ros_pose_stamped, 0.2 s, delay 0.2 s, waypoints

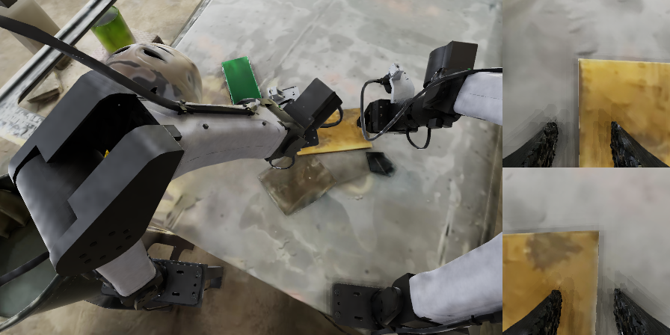R 398 -216 22, 35 34 -87, 20 -94 -29, 42. L 354 -39 24, 52 -11 -85, 18 -95 24, 42. Camera 53 0 552, 36 9 -93, 11 -99 -6
right_pose: {position: {x: 0.3979, y: -0.2157, z: 0.0217}, orientation: {x: -0.965, y: -0.072, z: -0.193, w: 0.164}}
right_gripper: {position: 0.0421}
left_pose: {position: {x: 0.3537, y: -0.0386, z: 0.0237}, orientation: {x: 0.953, y: 0.122, z: 0.263, w: 0.091}}
left_gripper: {position: 0.0424}

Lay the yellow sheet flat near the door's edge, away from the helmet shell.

right_pose: {position: {x: 0.3898, y: -0.1991, z: 0.0207}, orientation: {x: -0.964, y: -0.077, z: -0.183, w: 0.177}}
right_gripper: {position: 0.0424}
left_pose: {position: {x: 0.3569, y: -0.0552, z: 0.0258}, orientation: {x: 0.954, y: 0.122, z: 0.257, w: 0.091}}
left_gripper: {position: 0.0421}
